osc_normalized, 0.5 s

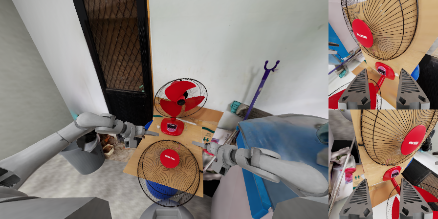R 325 -222 169, 74 23 -63, 12 88 47, 118. L 409 126 186, 51 -51 -69, 27 86 -44, 119. Base. Camera -109 24 676, 89 0 -46, 0 -100 0

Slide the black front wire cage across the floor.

[0.065, 0.015, -0.105, 0.148, 0.018, -0.082, -0.97, 0.135, -0.088, -0.084, -0.055, 0.039, -0.063, -0.98, 0.000, 0.000, 0.000]
